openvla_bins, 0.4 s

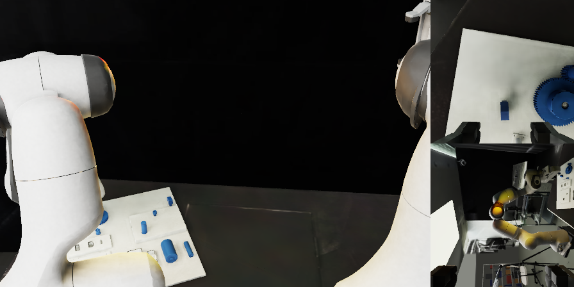R 370 -197 795, -92 29 -25, 10 82 57, 78. L -411 203 1189, 0 84 54, 87 -27 41, 44. Camera 880, 0 -84 -54

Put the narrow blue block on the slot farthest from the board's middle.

128 128 128 128 128 128 255 128 141 136 128 121 124 148
